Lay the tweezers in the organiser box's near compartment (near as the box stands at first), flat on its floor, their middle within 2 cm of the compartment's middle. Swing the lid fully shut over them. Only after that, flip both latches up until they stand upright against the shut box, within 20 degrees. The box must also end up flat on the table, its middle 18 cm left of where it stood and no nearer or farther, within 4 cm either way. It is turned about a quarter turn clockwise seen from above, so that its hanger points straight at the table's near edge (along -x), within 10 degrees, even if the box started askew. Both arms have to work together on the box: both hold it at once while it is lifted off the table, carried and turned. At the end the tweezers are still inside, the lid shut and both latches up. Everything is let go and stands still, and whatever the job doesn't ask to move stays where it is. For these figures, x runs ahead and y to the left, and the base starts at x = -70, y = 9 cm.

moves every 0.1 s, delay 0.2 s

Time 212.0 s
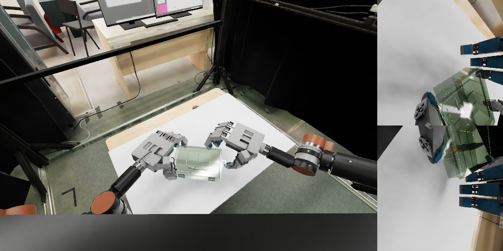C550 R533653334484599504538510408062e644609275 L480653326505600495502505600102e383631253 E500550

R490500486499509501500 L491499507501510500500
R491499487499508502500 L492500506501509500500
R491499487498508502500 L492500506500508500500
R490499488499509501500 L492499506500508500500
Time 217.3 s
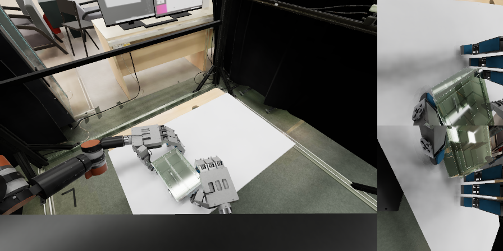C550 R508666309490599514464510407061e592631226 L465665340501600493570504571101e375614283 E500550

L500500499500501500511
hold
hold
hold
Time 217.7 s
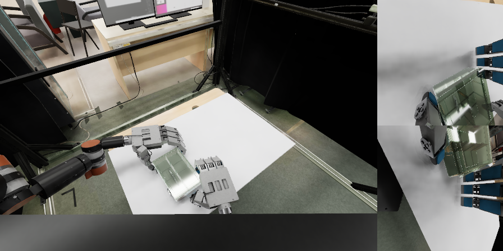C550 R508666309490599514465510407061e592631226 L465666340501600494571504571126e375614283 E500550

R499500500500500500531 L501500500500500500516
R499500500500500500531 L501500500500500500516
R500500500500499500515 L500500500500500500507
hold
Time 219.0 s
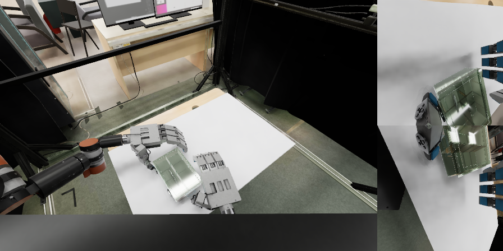C550 R510663307490599514465510407131e594631224 L464662340501600493571504571140e372613284 E500550

R510469508e511503508 L498468500
R509467511 L498467499
R506481507 L498482500
R501496501 L499496501
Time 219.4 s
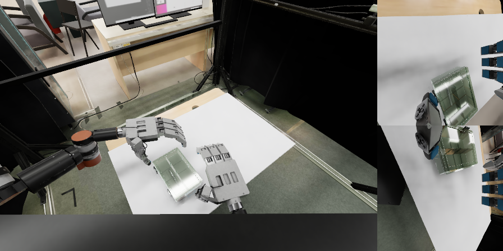C550 R514649310491599514466510407132e598632224 L463649339501600493571504571140e366610285 E500550

R500500500
hold
hold
hold
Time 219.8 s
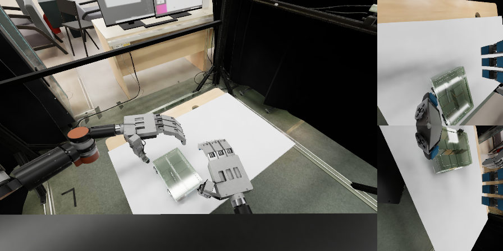C550 R515648311490599514465510407132e598632224 L463648340501600493571504571140e364609286 E500550

hold
hold
hold
hold
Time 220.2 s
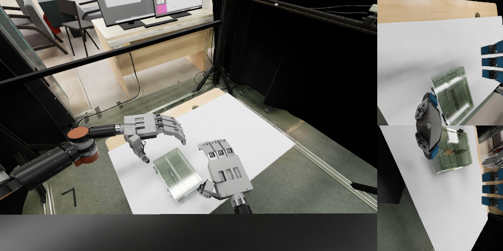C550 R515648311490599514465510407132e598632224 L463648340501600494571504571140e364609286 E500550

hold
hold
hold
hold
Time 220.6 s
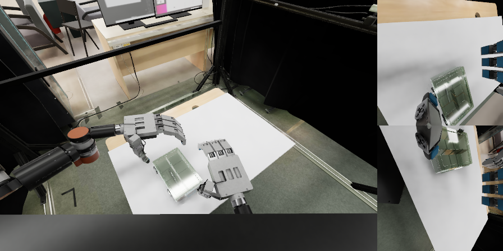C550 R515648311490599514465510407132e598632224 L463648340501600494571504571140e364609286 E500550

done
